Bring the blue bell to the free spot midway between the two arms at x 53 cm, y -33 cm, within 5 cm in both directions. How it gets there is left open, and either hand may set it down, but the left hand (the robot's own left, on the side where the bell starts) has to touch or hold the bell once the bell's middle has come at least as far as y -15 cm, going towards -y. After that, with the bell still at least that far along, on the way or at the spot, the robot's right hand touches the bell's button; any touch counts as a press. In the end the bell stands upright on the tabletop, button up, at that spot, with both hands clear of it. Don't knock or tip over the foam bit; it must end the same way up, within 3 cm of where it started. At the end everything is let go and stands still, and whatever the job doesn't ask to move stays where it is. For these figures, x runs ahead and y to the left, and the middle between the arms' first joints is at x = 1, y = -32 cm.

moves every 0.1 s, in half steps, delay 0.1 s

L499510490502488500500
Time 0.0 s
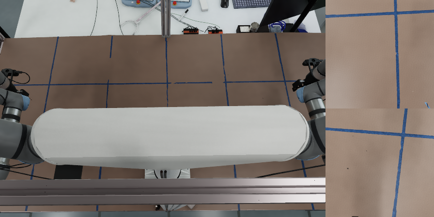C567 R693836417493600498599507510087 L289831403498600495600502498088

L499520480504474500500
L498540460508442502500
L497556442512416501500
L497566432516394503500
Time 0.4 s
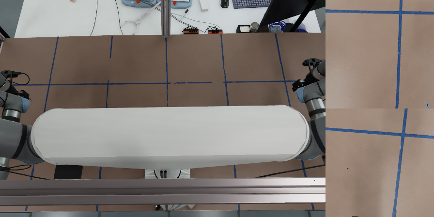C567 R693836417493600498599507510087 L289834401498600496600502509088

L496572426518380505500
L494572424518372509500
L494572424519366511500
L494570424517362513500
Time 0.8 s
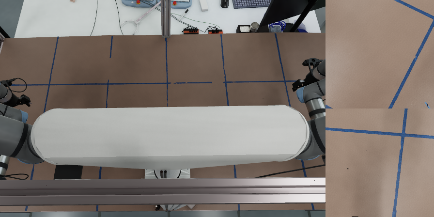C567 R693836417493600498599507510087 L288842392496600502585502553088

L494572422515356515500
L494574420513350519500
L494576416511344521500
L492580412507336526500
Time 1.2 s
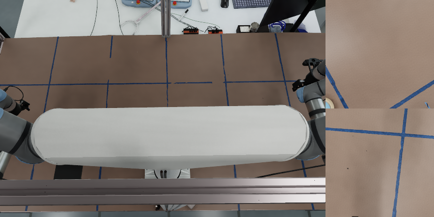C567 R693836417493600498599507510087 L288850384489599503546502589088

L491582408505330528500
L491590406501324528500
L493596402498320530500
L493608402491320528500
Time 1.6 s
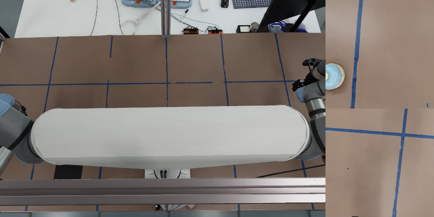C567 R693836417493600498599507510087 L287859375480598495487502599088

L493618404487320527500
L498618418487354523500
L499614432489388517500
L500594452493430510500
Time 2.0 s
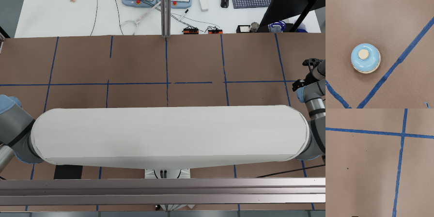C567 R693836417493600498599507510087 L286871365480595478428501569088

L500572470496460506500
L501546482498480502500
L502526492498490502500
L502514496
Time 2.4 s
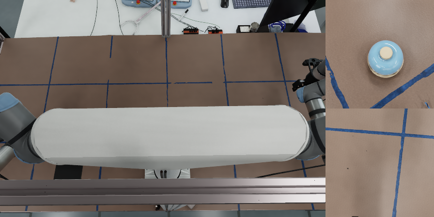C567 R693836417493600498599507510087 L286881360482594471414500551088

L502506500
hold
hold
hold
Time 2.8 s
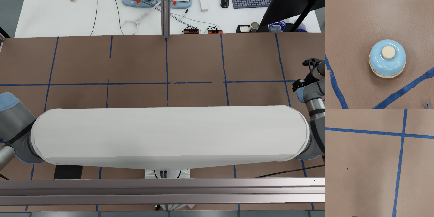C567 R693836417493600498599507510087 L286882360482594470413500550088

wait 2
L491500486
L483500473
L465502442
L448502415
L441502403
L439502397
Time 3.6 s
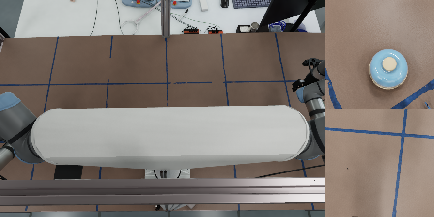C567 R693836417493600498599507510087 L283883354483594470413500550088

L448500415
L456500430
L472498453
L481498471
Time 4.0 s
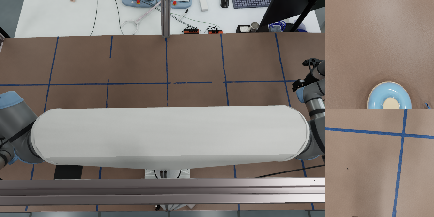C567 R693836417493600498599507510087 L277883344483594470413500550088

L489498485
L494498492
L496498494
L496498496
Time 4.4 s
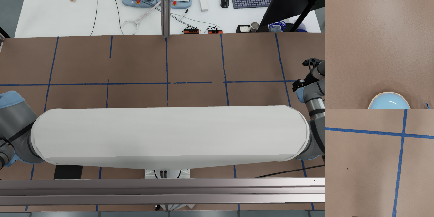C567 R693836417493600498599507510087 L275883341483594470413500550088

L498500498
L498500498
hold
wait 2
L500500500500502500460
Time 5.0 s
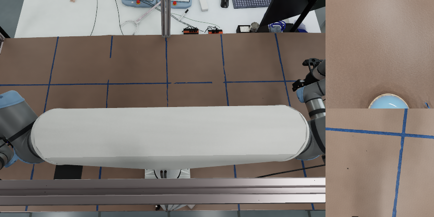C567 R693836417493600498599507510087 L275883341482594470413500550088

L500500500500502498460
L500500500500502498460
hold
L500500502502500500460
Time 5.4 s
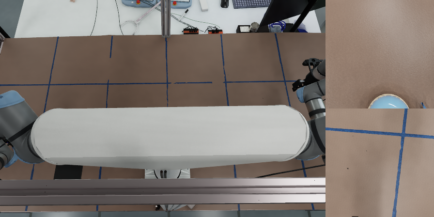C567 R693836417493600498599507510087 L275883341482594470414500551070

L502500502502500500460
L502500502500500500460
L500500500500500500460
hold
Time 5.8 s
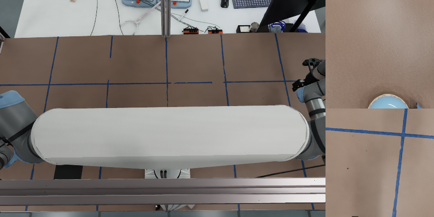C567 R693836417493600498599507510087 L275883341483594471414500551062

L504488502
L506478504
L527454511500496500490
L545434518500494500490
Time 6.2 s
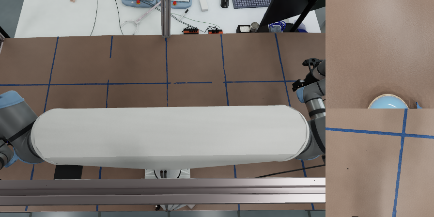C567 R693836417493600498599507510087 L275882341483594471414500551062

L590432538500486500490
L629436554500478500490
L664454568500472500490
L686470577500466500490
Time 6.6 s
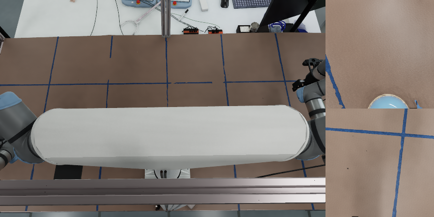C567 R693836417493600498599507510087 L284874345484594470411500546062

L703484586500464500490
L709492588500460500490
L713496589500458500490
L715496589500456500490
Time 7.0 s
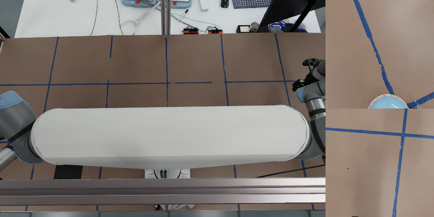C567 R693836417493600498599507510087 L307872355489594468405500532062

L715498589500456500490
L715498589500454500490
L715498587500454500490
L715498587500452500490
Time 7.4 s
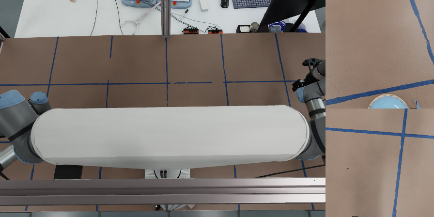C567 R693836417493600498599507510087 L333872366495594466401500514062

L715498589500452500490
L715498589500450500490
R484502503500500500460 L717498589500450498490
R468502504500500500460 L717498589500450498490
